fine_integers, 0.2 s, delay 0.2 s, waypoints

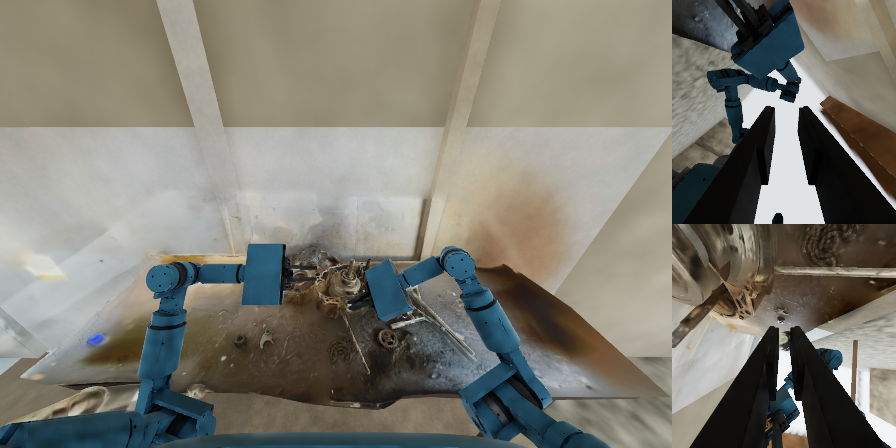R 473 -49 187, 2 80 -61, -96 -15 -23, 9. L 440 62 338, 0 -100 0, 71 0 71, 18. Base. Camera 53 2 697, 87 0 -49, 0 -100 0
47264,-4854,18666,-18395,13961,6690,869,44021,6167,33772,14808,6131,-6141,1791,0,0,0

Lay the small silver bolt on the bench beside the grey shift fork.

45255,142,27666,-16610,8630,6799,152,44071,6197,33798,14812,6148,-6139,1700,-13,13,-7
